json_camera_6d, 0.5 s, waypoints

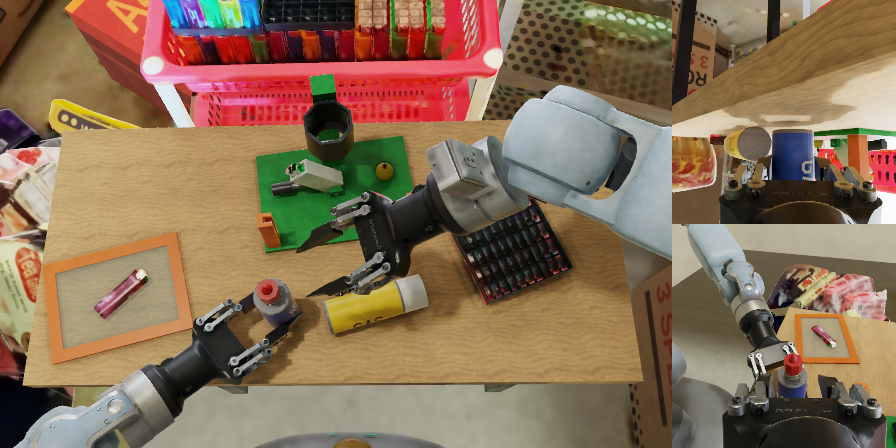R -29 52 706, -77 40 50, -26 -91 34, 51. L -64 102 822, 76 -50 42, -64 -72 29, 44. Camera 1364, -4 -34 -94
{"right": {"position": [-0.029, 0.052, 0.706], "rotation": [-0.589, -0.131, -0.797, -0.257, -0.905, 0.339], "gripper": 0.051}, "left": {"position": [-0.064, 0.102, 0.822], "rotation": [-0.155, 0.488, 0.859, -0.636, -0.715, 0.291], "gripper": 0.044}}

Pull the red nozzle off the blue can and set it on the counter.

{"right": {"position": [-0.046, 0.056, 0.723], "rotation": [-0.536, -0.010, -0.844, -0.483, -0.816, 0.316], "gripper": 0.050}, "left": {"position": [-0.064, 0.105, 0.831], "rotation": [-0.156, 0.488, 0.859, -0.637, -0.714, 0.290], "gripper": 0.000}}
